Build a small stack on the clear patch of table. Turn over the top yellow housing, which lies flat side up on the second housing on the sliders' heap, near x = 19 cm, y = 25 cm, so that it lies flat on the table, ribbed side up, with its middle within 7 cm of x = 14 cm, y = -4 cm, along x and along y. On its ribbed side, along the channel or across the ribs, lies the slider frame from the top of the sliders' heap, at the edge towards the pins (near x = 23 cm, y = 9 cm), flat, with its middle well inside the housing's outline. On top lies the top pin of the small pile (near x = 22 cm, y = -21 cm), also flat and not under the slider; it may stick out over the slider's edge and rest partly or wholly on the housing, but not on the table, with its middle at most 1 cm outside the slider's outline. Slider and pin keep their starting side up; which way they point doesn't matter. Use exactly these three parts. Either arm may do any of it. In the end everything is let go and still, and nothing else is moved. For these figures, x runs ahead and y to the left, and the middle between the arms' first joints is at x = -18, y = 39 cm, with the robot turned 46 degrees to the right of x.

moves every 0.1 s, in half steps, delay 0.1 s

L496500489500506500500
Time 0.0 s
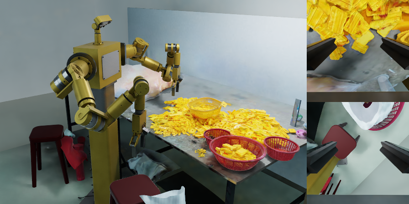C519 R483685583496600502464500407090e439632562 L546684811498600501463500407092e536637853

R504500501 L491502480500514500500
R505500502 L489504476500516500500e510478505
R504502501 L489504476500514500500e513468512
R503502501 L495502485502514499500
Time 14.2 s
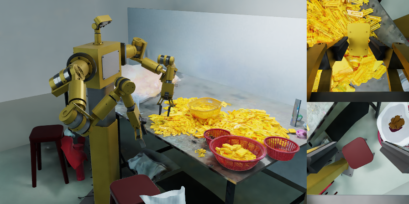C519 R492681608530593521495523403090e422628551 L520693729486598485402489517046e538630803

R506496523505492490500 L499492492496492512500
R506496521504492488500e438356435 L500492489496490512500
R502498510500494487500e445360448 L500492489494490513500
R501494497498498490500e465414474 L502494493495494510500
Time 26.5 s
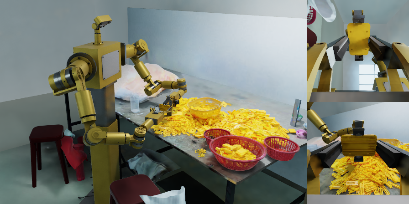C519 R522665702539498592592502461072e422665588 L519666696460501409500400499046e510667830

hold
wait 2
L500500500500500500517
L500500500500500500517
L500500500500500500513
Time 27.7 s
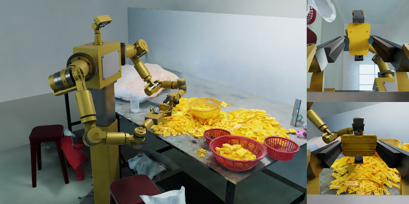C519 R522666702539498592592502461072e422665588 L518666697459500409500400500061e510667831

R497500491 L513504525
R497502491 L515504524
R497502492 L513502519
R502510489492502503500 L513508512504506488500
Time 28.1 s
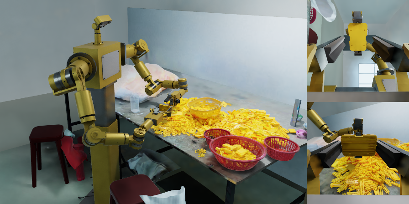C519 R521666700539498592592502461072e422664586 L521666701459500409500400500061e512666832

R506518483484502508500 L514514508509512478500
R505512485487500505500 L516504503506508483500
R510512486488500502500 L515502499506506483500
R512520485484502508500 L513510500508510480500
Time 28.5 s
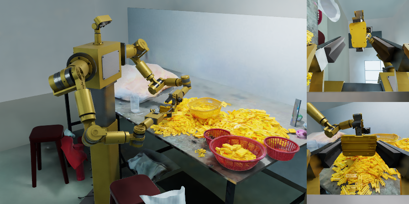C519 R522670697540508591592503460072e424659580 L523669703454511412487401495061e518662830

R512518485482502509500 L515508499508510480500
R512516485481502507500 L516508498508508480495
R513518483481502507500 L516510498509510478495
R513516483483500506500 L516510496508510480500
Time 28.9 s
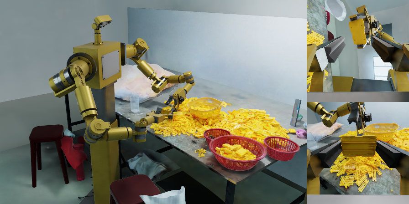C519 R524674695540524588590505458072e429651574 L525672703450524417471405490057e524656827

R515516484481500507500 L516508496507510478500
R515516484479502508500 L515510499509510478500
R515512484481502505500 L515508499508510480500
R515514484482500504500e530466495 L516510496508510480495
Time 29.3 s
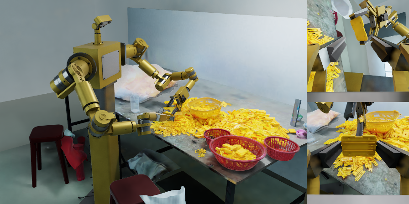C519 R526679692539538584590505456072e436642570 L529674703448537423457411487057e530650822

R516516486481500507500e532466499 L516510496509510478495
R516514486483502506500 L512508498508508480500
R515510488483502506500 L512508498508510480500
R514516486482502509500 L514512497509510478500
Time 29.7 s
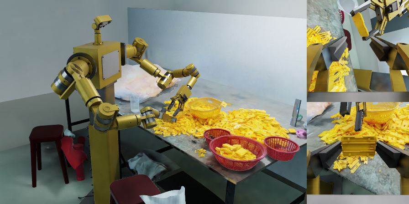C519 R529684688537551577589505454072e443635570 L531678703450549429443420485052e534644818

R515510488483500506500 L513506495508510480500
R515512488483500506500 L512510498508510480500
R515516488481502507500 L516510496507510478500
R515512488483502506500 L512508498508510480500
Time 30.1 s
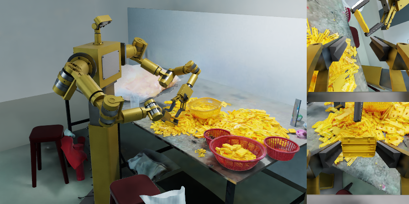C519 R531688685534564569588505452072e449628573 L534680702453561436430431485052e537638813

R514512491483500506500 L511508496508510480494
R516514490482500509500 L513510495508510480494
R514512491484500508500 L514510497508510480500
R514512491483502506500 L512510498510510479500
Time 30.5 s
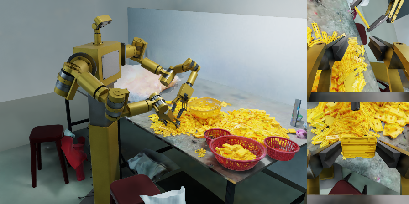C519 R534692682530574560587504451072e456622578 L537683702459571443419443487046e538633808

R513516489482502509500 L512510498510510479500
R514512493484500508500 L511508496508510480500
R515512495485500505500 L512510498508510480500
R512518491482502509500 L512512498507512478500
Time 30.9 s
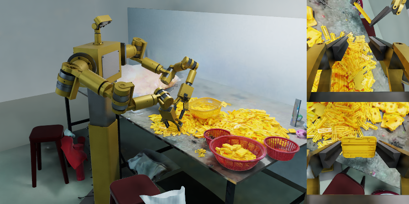C519 R536696678526583549586503449072e462617586 L540686702466581451411456489046e538629803

R512516491484502508500 L511508496508510480500
R512514493484500508500 L512510498508510480494
R513516489482500509500 L514510497509512478494
R514514493484502508500 L512510498508510480500
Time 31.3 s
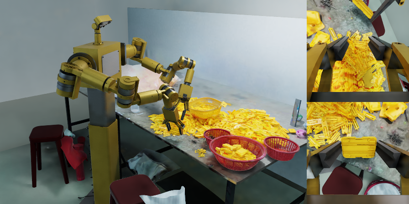C519 R538700675520590539585503448072e467613595 L542688702475587458405469494043e538626799

R511514496484502508500 L509510497508510482500
R509516497484500508500 L510512498508510482500
R509514497486500507500 L511508496508510480500
R505506502491500503500 L506506498504506488500
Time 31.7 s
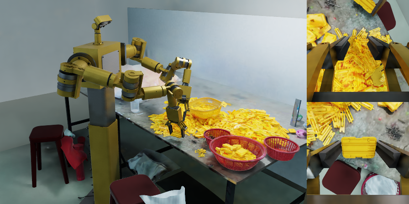C519 R541705672514596525584502447072e471609608 L546691702486593466401485500041e536624794

R503508503492500503500 L504506499504506488500
R504514499493500505500 L509512501506508483500
R503514501495500504500 L508510499506508483500
R501510504 L504508499507506489500
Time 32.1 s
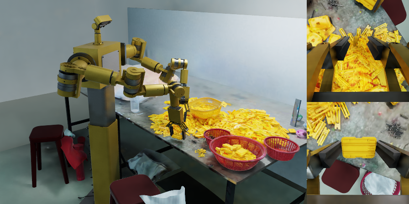C519 R541708672512597520584501446072e473608616 L547693702495595470400496505041e535623792

R501508502 L501508497502504495495
R500510500 L503510497501502497495
R500510500 L503512501
R500510500 L503512501
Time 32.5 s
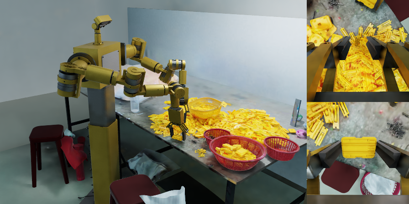C519 R542709671511597520584501446072e473608618 L548694701497596472400499507036e535623790

R500508500 L502510499501500497500
R498506501 L502508499
R498504501 L500506500
R500504500e500504511 L500506500
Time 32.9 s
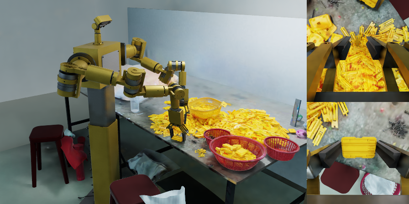C519 R541711671511597520584501446072e473609618 L548696701498596472400500507036e534623790

R501504502 L500506500
R501504502 L501506502
R500506500 L501506502
R498504501 L500506500
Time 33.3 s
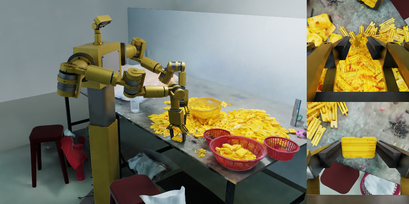C519 R542712671511597520584501446072e473610619 L548697701498596472400500507036e534624790

R498504501 L500506500
R500504500 L500506500
R500504500 L500504500
R500504500 L500504500
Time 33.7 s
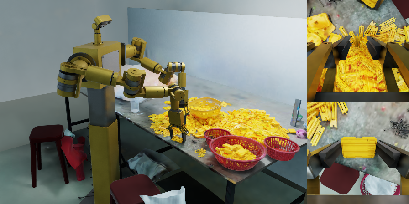C519 R542712671511597520584501446072e472610619 L548698701498596472400500507036e534625790

R501504502 L501506502
R501504502 L501506502
R498504501 L500506500
L500504500
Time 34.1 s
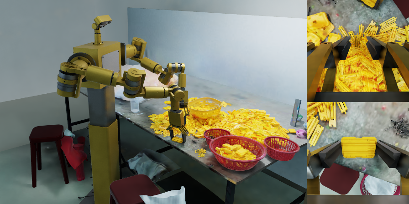C519 R542713671511597520584501446072e472610619 L548699701498596472400500507036e533625790

R500504500 L500504500
R500504500498500501514
R500502500498500501513
R501502502500500500509
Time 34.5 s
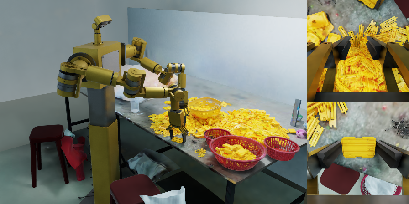C519 R542713672511597520584501446082e472610620 L548700701498596472400500507036e533625790

hold
hold
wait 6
R499488498 L502502499
R501476497 L501504497
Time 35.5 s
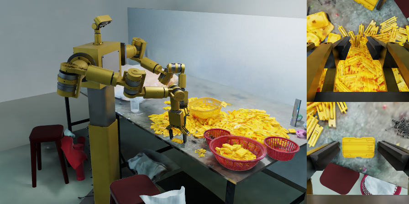C519 R541713672511597520584501446083e473610620 L548700701498596472400500507036e533625790

R505470496 L499502498500502500500
R506470493 L499502498
R507470495 L501504497
R505478496
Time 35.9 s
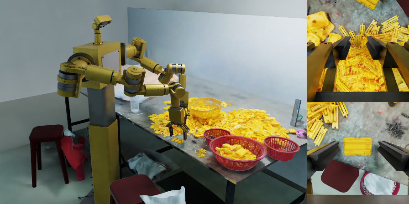C519 R542707671511597520585501447083e473608618 L549701701498596472400500507036e533625790

R511486490501506497491 L499502498500500500492
R517490481503510497491 L499502496500502500492
R517492477503510497493 L501504497500502500495
R519492476503512497500 L501504497
